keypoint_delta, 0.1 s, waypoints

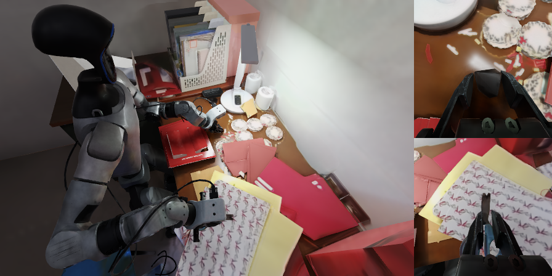R 30 531 120, 69 72 9, 6 6 -100, 13. L 53 635 535, 57 75 34, 50 1 -87, 44. Camera 647, 0 80 60, 100 0 0

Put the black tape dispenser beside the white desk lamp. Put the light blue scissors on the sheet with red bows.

R501494480508495486507493511 L500499501478502537522502460
